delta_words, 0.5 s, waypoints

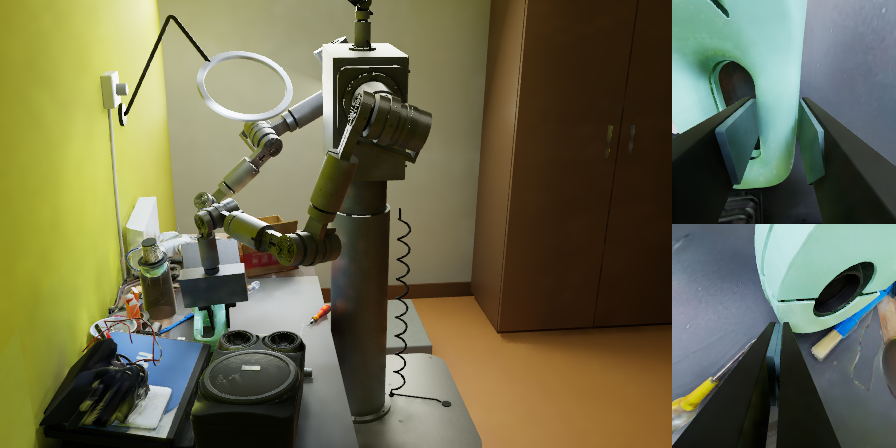R -324 841 1752, 19 72 -67, -96 0 -27, 0. L -284 831 1578, 5 98 18, 99 -7 11, 29. Base. Camera 883, 0 34 94, 100 0 0

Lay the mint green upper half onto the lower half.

R near 1 tipaway 0 L left 1 down 5 tipaway 0 close 14 B500500501
